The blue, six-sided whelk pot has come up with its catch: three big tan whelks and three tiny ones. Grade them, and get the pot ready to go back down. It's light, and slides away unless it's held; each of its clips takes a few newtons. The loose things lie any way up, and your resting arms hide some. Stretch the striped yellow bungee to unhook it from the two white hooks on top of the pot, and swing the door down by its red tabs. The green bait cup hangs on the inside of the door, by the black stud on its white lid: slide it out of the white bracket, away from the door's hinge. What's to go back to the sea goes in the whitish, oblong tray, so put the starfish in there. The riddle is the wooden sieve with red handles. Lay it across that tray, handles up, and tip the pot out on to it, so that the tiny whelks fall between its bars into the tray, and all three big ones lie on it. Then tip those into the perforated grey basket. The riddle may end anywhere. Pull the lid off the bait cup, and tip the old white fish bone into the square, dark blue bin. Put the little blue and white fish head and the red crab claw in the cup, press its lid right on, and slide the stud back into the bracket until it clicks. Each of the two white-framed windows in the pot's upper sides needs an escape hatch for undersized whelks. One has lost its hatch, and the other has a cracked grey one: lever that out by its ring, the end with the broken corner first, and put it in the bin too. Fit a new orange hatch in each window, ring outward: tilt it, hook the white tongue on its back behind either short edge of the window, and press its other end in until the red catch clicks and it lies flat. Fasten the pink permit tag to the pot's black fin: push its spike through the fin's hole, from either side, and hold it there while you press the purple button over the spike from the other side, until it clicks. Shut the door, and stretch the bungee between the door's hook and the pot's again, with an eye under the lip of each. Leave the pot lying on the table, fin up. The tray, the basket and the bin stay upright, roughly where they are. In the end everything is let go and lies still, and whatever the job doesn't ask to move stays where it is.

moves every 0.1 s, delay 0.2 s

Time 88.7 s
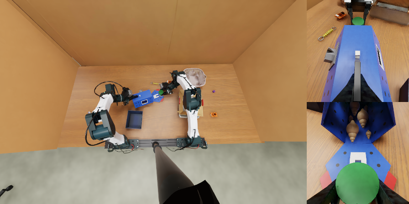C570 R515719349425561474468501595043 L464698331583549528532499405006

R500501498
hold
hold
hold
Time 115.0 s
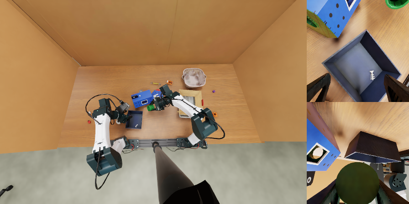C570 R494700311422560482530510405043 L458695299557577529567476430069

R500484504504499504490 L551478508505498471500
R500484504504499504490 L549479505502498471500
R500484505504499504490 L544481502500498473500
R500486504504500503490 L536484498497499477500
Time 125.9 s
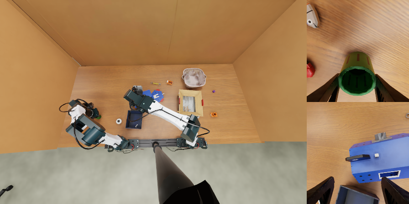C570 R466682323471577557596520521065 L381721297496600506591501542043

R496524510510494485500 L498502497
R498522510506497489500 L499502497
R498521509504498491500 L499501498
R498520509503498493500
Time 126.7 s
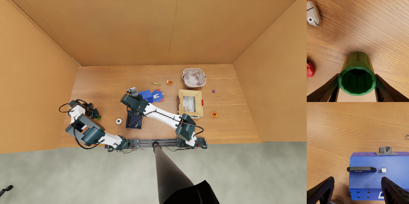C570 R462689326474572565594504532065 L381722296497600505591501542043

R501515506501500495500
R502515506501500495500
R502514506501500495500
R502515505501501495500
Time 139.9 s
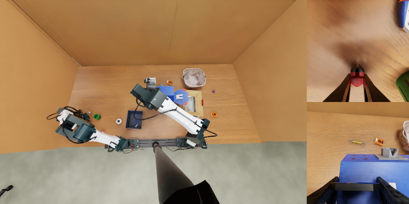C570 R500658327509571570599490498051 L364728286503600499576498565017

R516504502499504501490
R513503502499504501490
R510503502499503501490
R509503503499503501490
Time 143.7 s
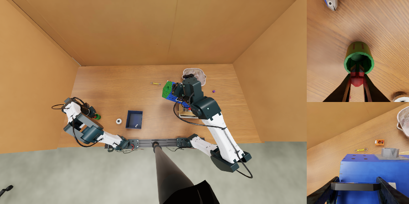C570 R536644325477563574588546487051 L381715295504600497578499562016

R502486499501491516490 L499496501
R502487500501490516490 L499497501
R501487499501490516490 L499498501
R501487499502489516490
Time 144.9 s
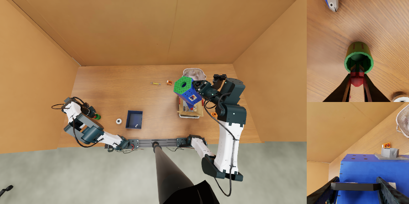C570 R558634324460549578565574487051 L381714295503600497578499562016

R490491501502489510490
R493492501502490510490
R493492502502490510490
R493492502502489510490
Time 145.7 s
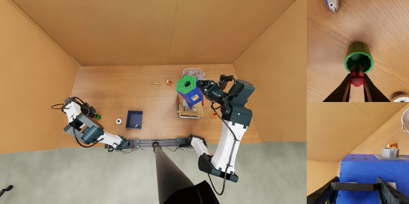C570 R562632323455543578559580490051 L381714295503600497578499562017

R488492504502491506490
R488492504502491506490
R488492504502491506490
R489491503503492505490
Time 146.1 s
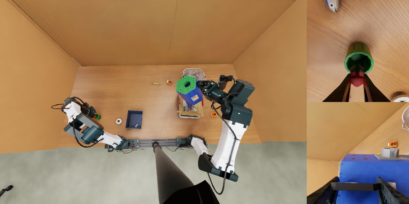C570 R562633323453544577558581490051 L381714295503600498578499562017

R490489501504493504490
R492489498503495503490
R494492498502496502490
R496496499
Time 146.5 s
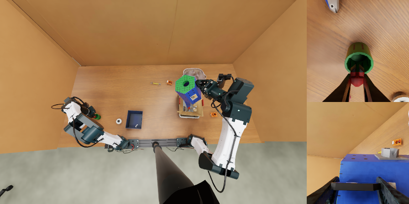C570 R560632324448541575556583494051 L380714295503600498578499562017

hold
hold
R501502500
hold
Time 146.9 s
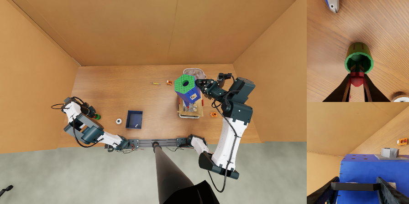C570 R559630324446539574555584496051 L380714295503600498578499562017

hold
R486504501499501493490 L501503500
R471506502499500486490 L501506500
R474505502499502485490 L501506500
R478503503500505483490 L503509498
R478505505500508480490 L505511498
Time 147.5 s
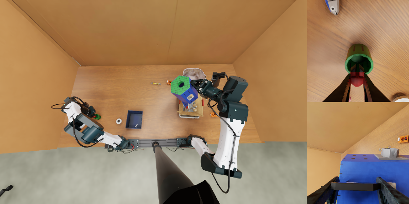C570 R549632324444545570562578499051 L380714296501600499578500562017

R483506506499508483490 L506512497498500498490
R485506512499509482490 L508514495497500497490
R483504516500510481490 L508517494497500496490
R486502514501509484490 L508518493497500496490
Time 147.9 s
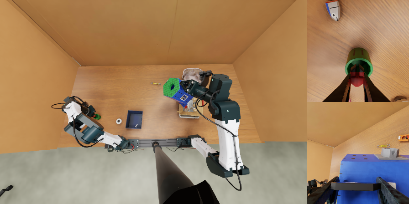C570 R537633324452555568576565500051 L379714298499600500579500562017

R487498518501508486490 L509517492496500496490
R486494522502507486490 L510516492496500496490
R485492522503505488490 L509516492496500496490
R482495522502504488490 L509515492496500496490
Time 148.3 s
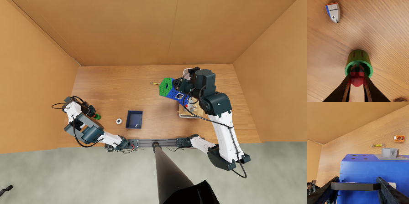C570 R529633328458561567583556500051 L379714298499600501579500562017

R480496522502503487490 L509515492496500496490
R481495521504502489490 L507512493497500496490
R478501519504501489490 L504509496498499497490
R477505517503500488490 L502507498
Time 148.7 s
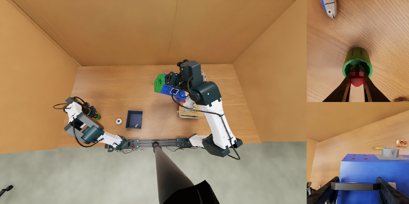C570 R518632334461565565587549503051 L381716296501600499579500562017

R478505515504500488490 L501504498
R477510515504500488490 L501502499
R476513513504500487490
R479512512504501488490
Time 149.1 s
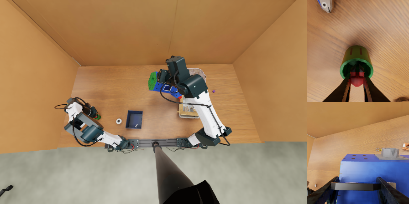C570 R506635339463568563591542508051 L381718296503600497579500562017

R478515510505501488490
R477518510505501488490
R480515509506501489490
R478516509507500489490
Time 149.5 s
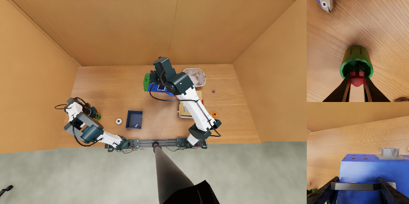C570 R496642340465571561593534513051 L381718296503600497578500562017

R478518507507500488490
R481516506507501489490
R480520505507501489490
R479522505507501489490
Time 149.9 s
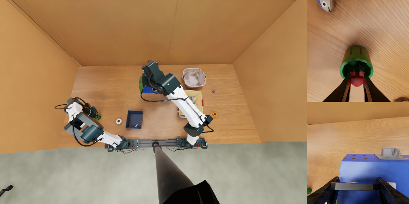C570 R485649340467573560594528519051 L381718296503600497578500562017

R483522505507501489490
R483530503506501488490
R483534502506501487490
R488534501505501487490
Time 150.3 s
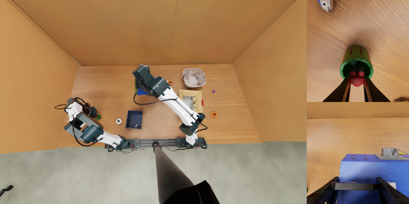C570 R476654340466571562594524524051 L381718296503600497578500562017

R487539499505501486490
R487541499506501486490
R489538498506502487490
R489540497505501486490
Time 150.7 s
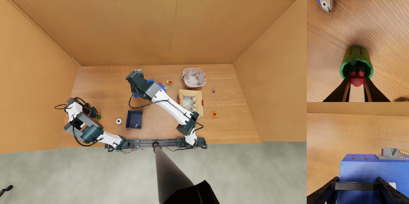C570 R469662339467571562594519528051 L381718296503600497578500562017

R489541497506501487490
R491538498507502487490
R492541497506502487490
R491543497506501486490
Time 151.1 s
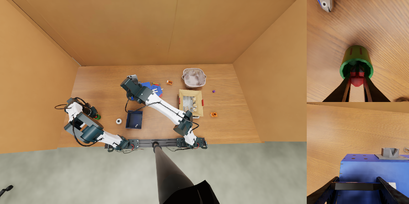C570 R461673336468572561594514532051 L381718296503600497578500562017

R494538499507502487490
R501539500506503488490
R508537502506504490490
R512534504506504491490
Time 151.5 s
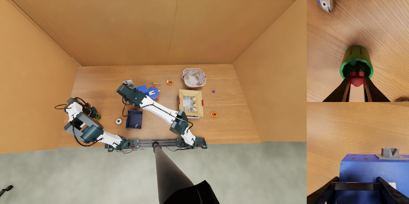C570 R454683334469573561593510535051 L381718296503600497578500562017

R514525503505504491490
R514521503505504491490
R512517504506505492490
R513519504506505492490
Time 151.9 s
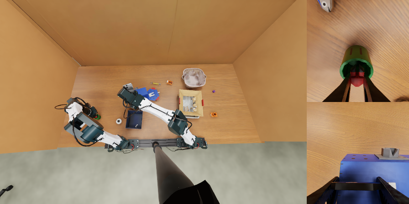C570 R454691334470573561593509535051 L381718296503600497578500562017

R514520503505505492490
R514520502505504492490
R513516502505504492490
R513515503505504492490
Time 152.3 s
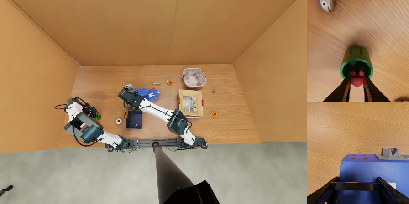C570 R454694334470573562593509535051 L381718296503600497578500562017

R512514503505504492490
R513517503505504492490
R513516502505504492490
R513515502504505492490
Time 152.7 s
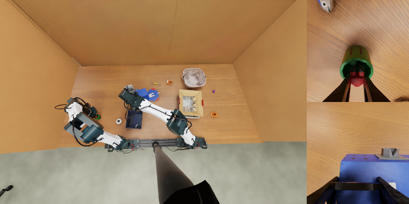C570 R454696335470572562593508536051 L381718296503600497578500562017

R512513501504505492490
R512512502504505493490
R512512502504505493490
R512512501504505493490
R511510502504504494490
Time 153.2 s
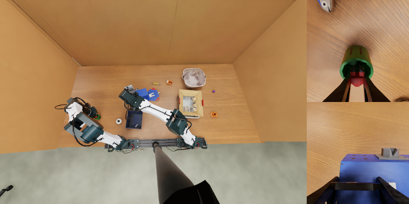C570 R455697335471572563593507535051 L381718296503600497578500562017

R509506502503504495490
R507504503502503496490
R506502503501502498490
R503501502
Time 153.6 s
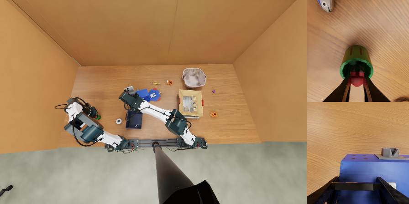C570 R456699335476572565594502533051 L381718296503600497578500562017

R502500501
hold
hold
R501499500500500500514 L500500500500500500514
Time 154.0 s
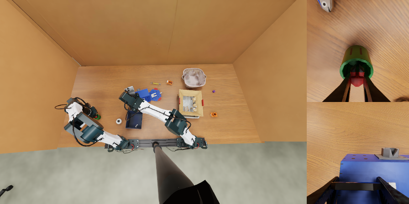C570 R457699335477572566595500532051 L381718296503600497578500562017

R501499500500500500511 L500500500500500500507
R501499500500500500510
hold
hold
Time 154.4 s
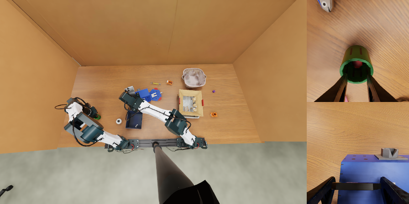C570 R457699335478571566595500532061 L381718296503600497578500562024

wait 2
L499496500
L499492501
L498490502
L497490503
L494487505
L493484506
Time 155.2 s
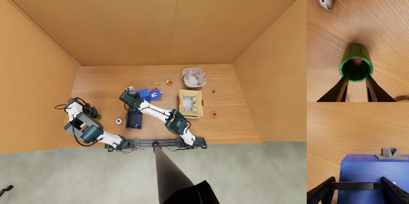C570 R457700335478571566595500532061 L382718295504600496578499562024

L492482506502500502500
L493483506502500503500
L493486506502501503500
L494488505
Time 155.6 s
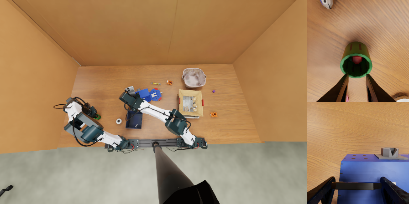C570 R457700335478572566595500532061 L382716296504600496578499562024

L494488505
L494488505
L494488505
L494488505
L495491504
L497494502
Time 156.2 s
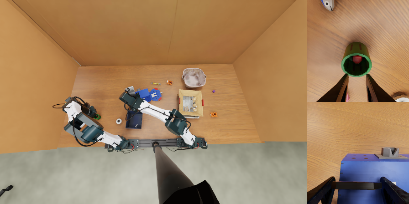C570 R457700335478572566595500532061 L381714296503600497578499562024

L499495501
L499496501
L499497501
L499497500
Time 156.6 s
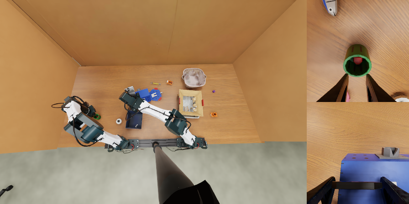C570 R457700335477572566595500532061 L380714297503600497578500562024

L499497500
L500498500
L500498501
L500498500
hold
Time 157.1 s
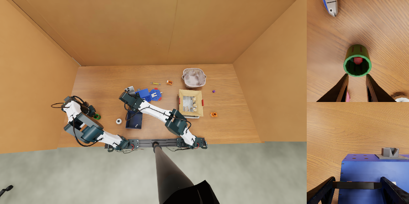C570 R457699335477572566595500532061 L380713297502600498578500562024

hold
hold
hold
hold
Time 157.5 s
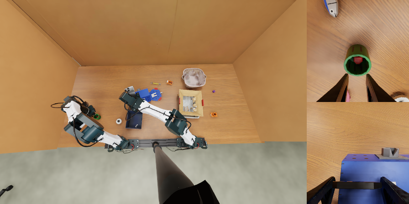C570 R457699335477572566595500532061 L380713297502600498579500562024

R503491492 L496491502500499500518
R506483484 L493481504500498500518
R506472483 L479487512501495500509
R503465485 L468500516501492500500
R500468490 L467515515499491498500
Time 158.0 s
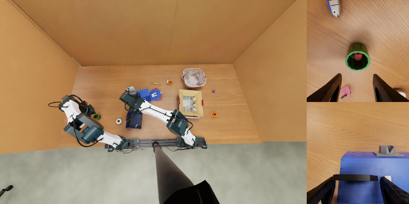C570 R460695332478573565594499533061 L378706299500600499579500562041

R509474493504504503500 L468527510497489495500
R521477494506506504500 L467529510497488495500
R530482493506507503500 L467527511498488497500
R535490493506507502500 L477533506498490497500
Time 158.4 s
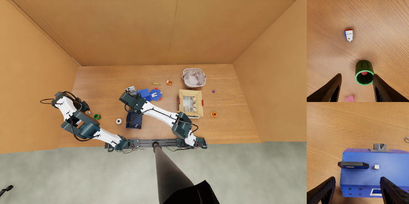C570 R464688328478572565594499533061 L366708305499600500574500567041

R538498494506508501500 L487539502498492496500
R543504494506509500500 L492544500498493496500
R544503496507509500500 L495537499498494496500
R545501496507509500500 L501529496497495495500
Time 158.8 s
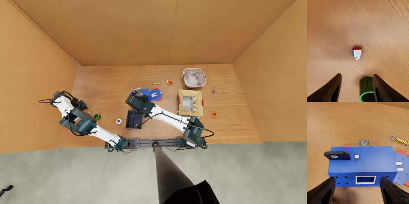C570 R476685324479568570596500529061 L359714307499600501570501571041

R546500497507510500500 L504524494497496495500
R547500498507510500500 L503523494497496495500
R548501499507510500500 L504523494497496495500
R548501499506510500500 L504523494497497495500
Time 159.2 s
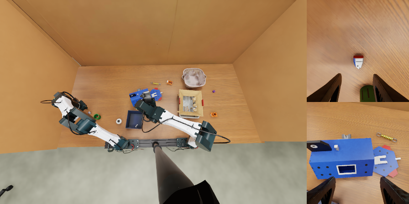C570 R490684320482564575597499524061 L358716308498600501569501572041

R548502499506510500500 L504520495498497495500
R547502498506510500500 L504513496498498496500
R546503497506510499500 L502506499
R546502497507510499500 L502501501
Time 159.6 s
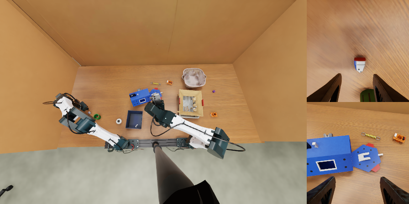C570 R507684317487559580599500516061 L359722306502600498567500574041

R546502497507510499500
R547502497506510498500
R547503497506509498500
R547503497506509498500
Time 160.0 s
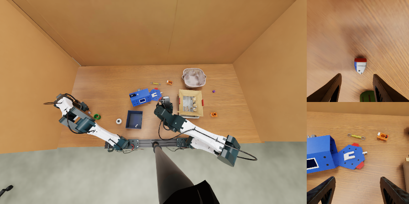C570 R519683315491554584600501509061 L359722306503600498566500575041

R547504496506508497500
R546503496505508497500
R545504496505508497500
R545504495504508496500
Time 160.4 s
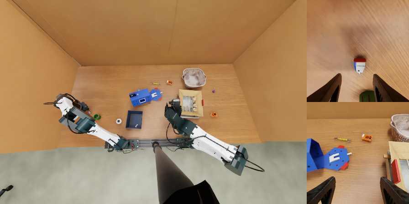C570 R536683312497547588600503501061 L359722306503600498566499575041

R539516495503507495500
R531524497502505495500
R522527498500503496500
R513525504498502496500
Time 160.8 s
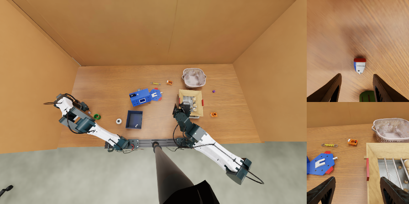C570 R549685310504541591600504494061 L359722306503600498566499575041

R505520510498500497500
R501519512497499497500
R500521510496499496500
R499519508496499496500
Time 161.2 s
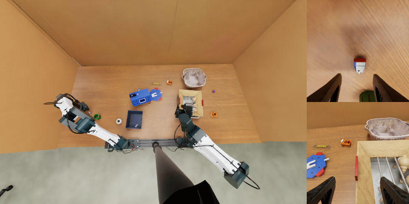C570 R552689312506539592600504492061 L359722306503600498566499575041

R500518507496499497500
R500516507496499497500
R500516507496499498500
R500516506496499498500
